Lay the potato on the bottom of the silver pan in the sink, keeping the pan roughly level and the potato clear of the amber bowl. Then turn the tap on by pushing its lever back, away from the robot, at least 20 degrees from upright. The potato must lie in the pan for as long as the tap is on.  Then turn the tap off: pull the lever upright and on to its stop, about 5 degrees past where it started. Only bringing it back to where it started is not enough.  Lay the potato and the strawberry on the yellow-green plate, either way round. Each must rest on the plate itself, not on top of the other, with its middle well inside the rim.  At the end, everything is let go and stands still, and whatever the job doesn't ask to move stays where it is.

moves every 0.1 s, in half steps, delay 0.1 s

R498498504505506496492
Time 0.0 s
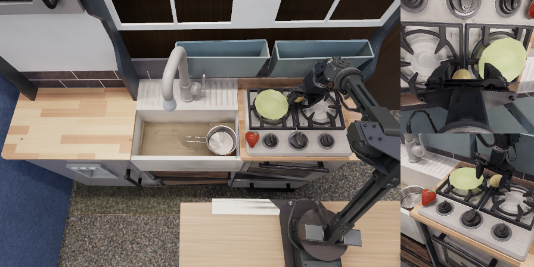C568 R564664336482598501402482498056

R494496503507514492492
R496498507509522487495
R498494508513526484500
R491494509515526485500
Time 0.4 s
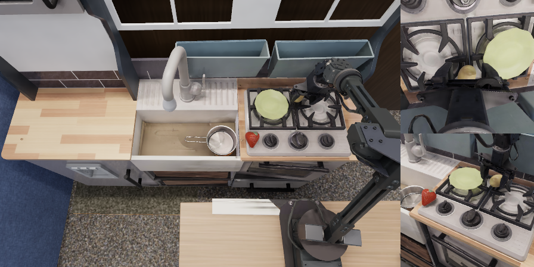C568 R566664339492599510401491513049

R490494510516526484500
R491496509514526483500
R491496509513526484500
R491496509513526484500
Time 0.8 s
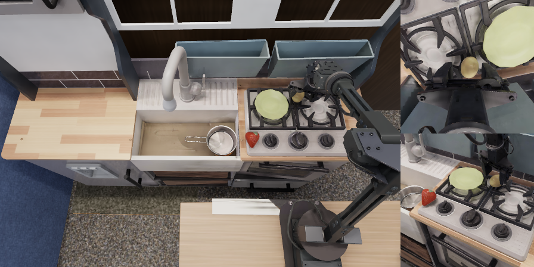C568 R566663342508598520406501533049

R489496508515524485500
R491504504510516490500
R491512500504510493500
R494516499501510494500
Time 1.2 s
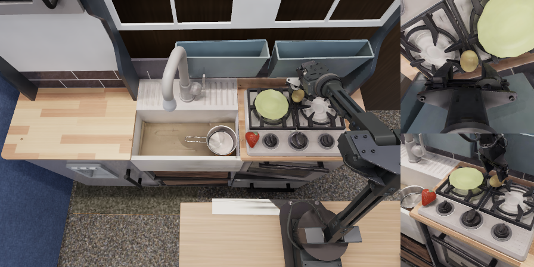C568 R566662344520594527412506546049

R493512496499506497500
R492510493
R494508494
R496508495
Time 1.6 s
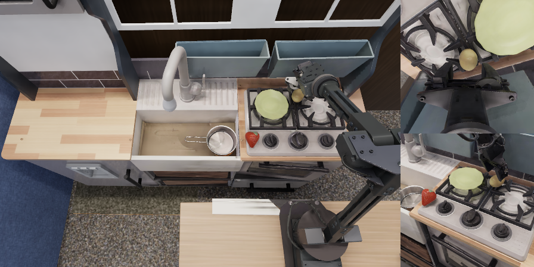C568 R566662344522594528413506548048

R496506495
R497506496
R497506496
R497506496
R499504497
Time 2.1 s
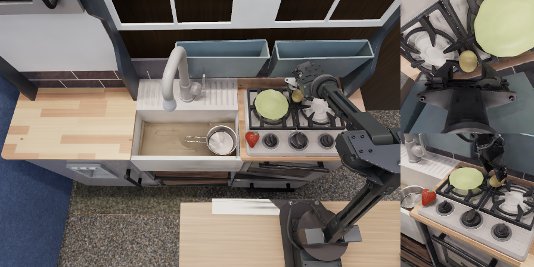C568 R566663343522594527413507548048

hold
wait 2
R500512512503502499500
R500526521504504500500
R512532516503504499500
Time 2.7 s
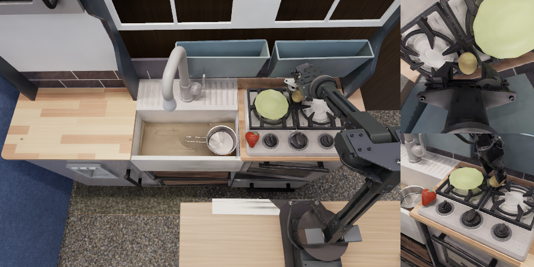C568 R566666344522594527414506550048

R521528512501504498500
R520518509
R514510508
R508500507502502501471
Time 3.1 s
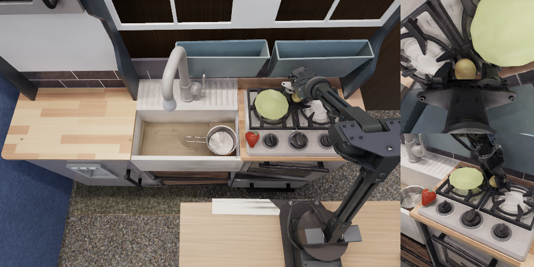C568 R566671345523594527413507549048

R507498504502502501471
R506496506503502499483
R507496504502502501488
R507496504502500501489
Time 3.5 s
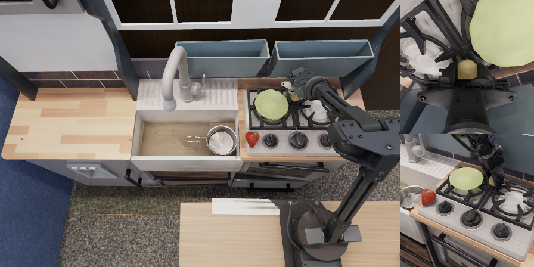C568 R566671346523594527413507550031

R505498503500500500489
R493478492
R479462480496496500490
R476454478
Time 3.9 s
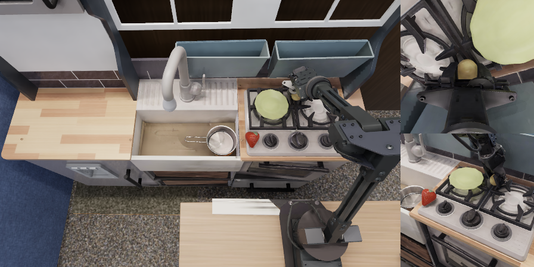C568 R567669345523594526414507551031

R476446482
R483466489
R486486492
R491498495
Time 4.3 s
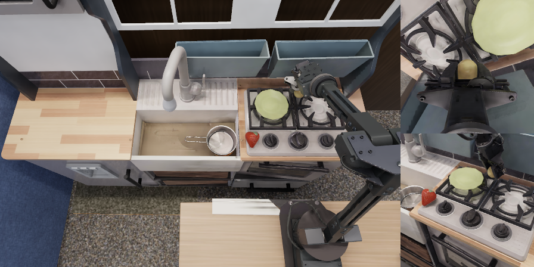C568 R565662343523594527414507551031

R491500495
R492498493
R491498495
R493498496
R496498500
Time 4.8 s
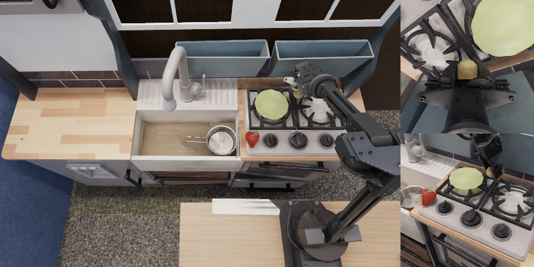C568 R564662343523594526414507550031

hold
hold
R487498491500492500490
R474496486497484501490
R452488483499472502490
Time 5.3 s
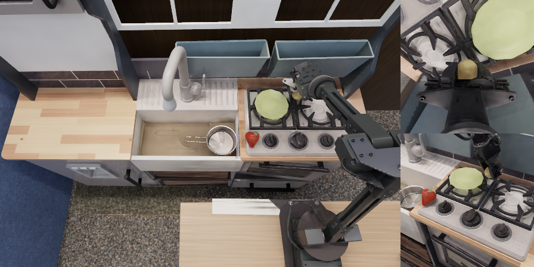C568 R562662341521594526411508546031

R440484481503464504490
R432488474501462503490
R430492473499460502490
R428500469498460504490
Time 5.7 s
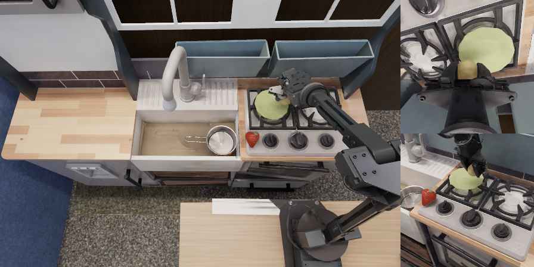C568 R550660335514595527403508521031

R428506469498460504490
R455504482501476503490
R455506482501478503490
R445512476499470502490
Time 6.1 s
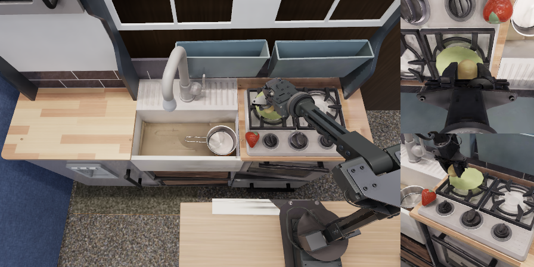C568 R540661331506596528400506501031

R452510480499476502490
R454520479497476501490
R450530475496472500490
R454532475496476500490
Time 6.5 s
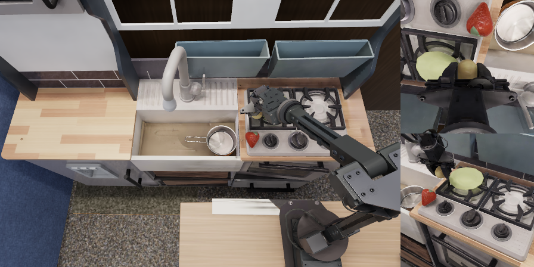C568 R530663326500596528402505482031

R448528474496472500490
R441530470495468502490
R453524477497476501490
R450522479497476501490
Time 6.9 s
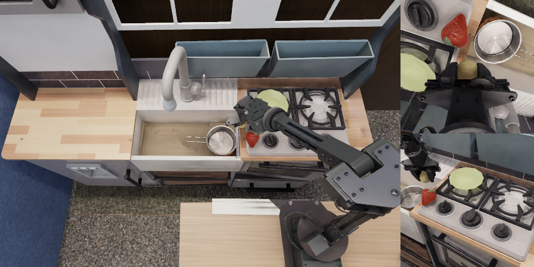C568 R520667321494597525407503465031

R438526480499468502490
R450522484499476502490
R459532487499478502490
R461542488499476502490
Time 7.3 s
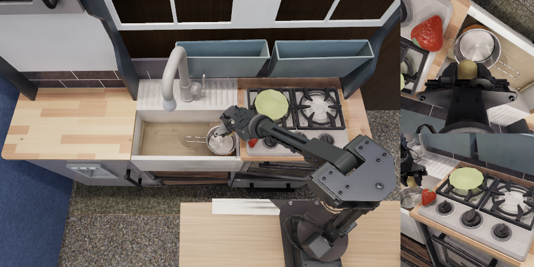C568 R512671317489597522414502449031

R474534490497484501490
R486536497497490501490
R491538504501490503490
R494540503500492500490
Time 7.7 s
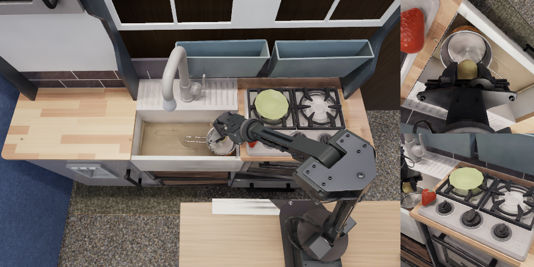C568 R508678316486597520420501439031

R501534503
R506530501
R509524500
R511522501496500498490
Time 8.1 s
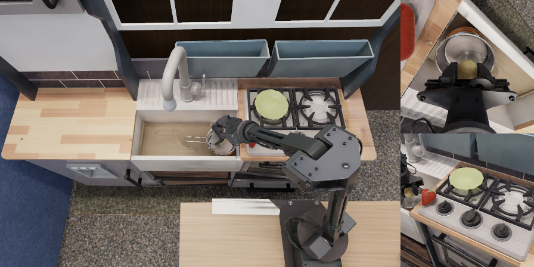C568 R507683316485597520422501438031

R511520501
R511520501
R507518504
R506518501
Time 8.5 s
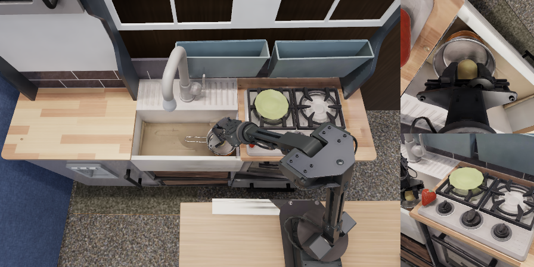C568 R508685315486597518423501436031

R506514501498502499514
R504510502498502499511
R504508502500502500507
R504506505
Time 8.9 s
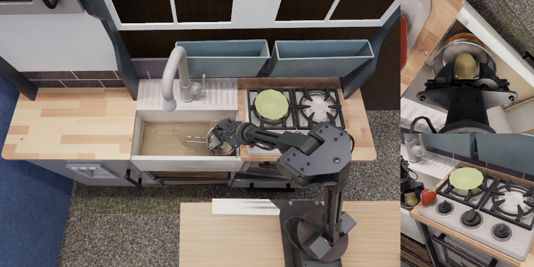C568 R508686315486597518423500436041

R504506505
R503506504
R504504502
R504502502
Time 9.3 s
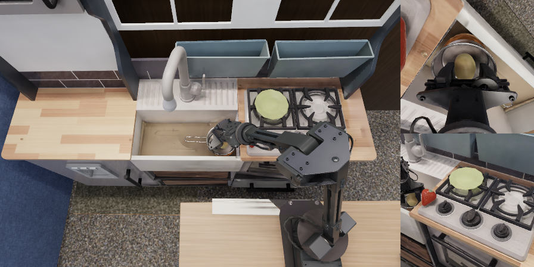C568 R508687315486597518423500436041

hold
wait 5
R502474496502502501500
R507450495504506502500
R502428505511512506500
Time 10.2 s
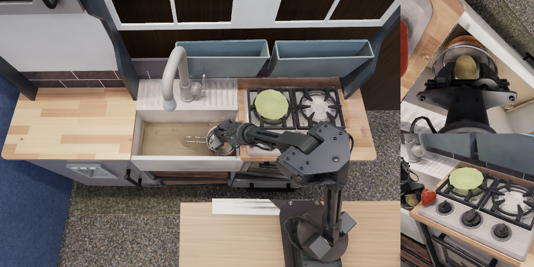C568 R509685314486597518421500438041

R494414519517516511500
R479420546523520517500
R469432565526522519500
R465448572524524518464
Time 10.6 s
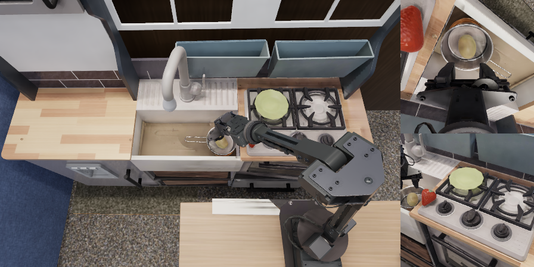C568 R506672320481593531413499451041

R468458571521526516464
R471460569521524516477
R471460569521524516500
R477464563517522511500
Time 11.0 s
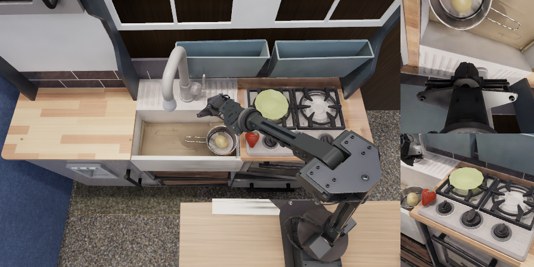C568 R500662334477584549406493468000

R480468557514520508505
R488482534509512505505
R494490528505506503500
R495490534505506503500
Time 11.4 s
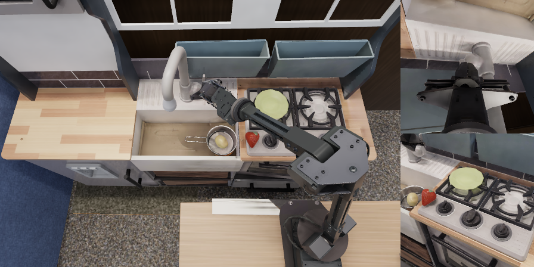C568 R496658342477579556404490475001

R498490529504506502500
R502496526
R500500525
R502500526
